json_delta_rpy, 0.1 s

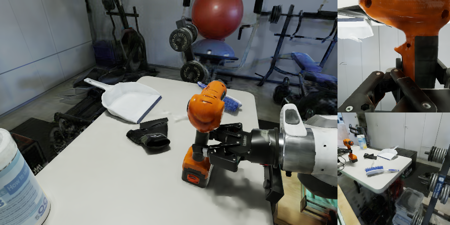R 397 411 127, 96 13 -26, -13 99 0, 48. Camera 303 751 437, 39 -73 -55, -87 -49 4

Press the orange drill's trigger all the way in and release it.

{"arm": {"grip": 0.18}}
